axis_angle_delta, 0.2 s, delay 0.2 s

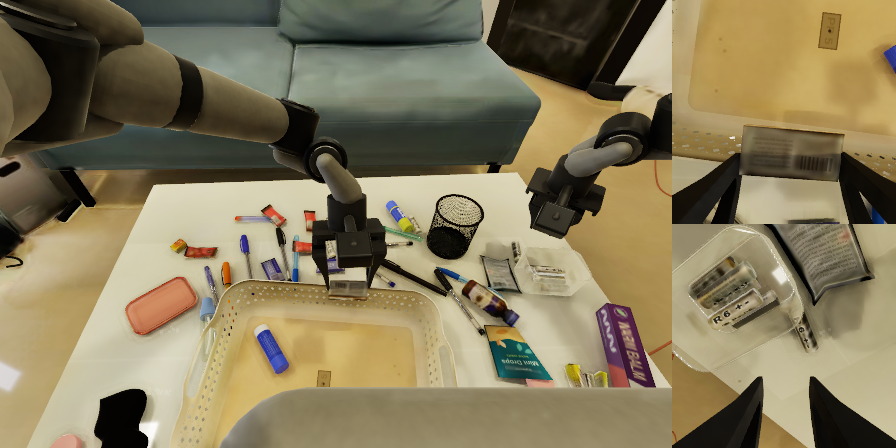R 474 -314 92, 0 -6 -100, 59 81 -4, 29. L 356 39 89, -46 -3 -89, -6 100 0, 59. Base. Camera 65 61 521, 69 -1 -72, 0 -100 1

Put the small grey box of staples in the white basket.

right position: 1.9 0.3 -0.9; rotation: 0.11 0.02 0.99 20.7; gripper: 3.0
left position: -3.4 1.9 -1.0; rotation: 0.07 0.00 1.00 4.7; gripper: 4.9
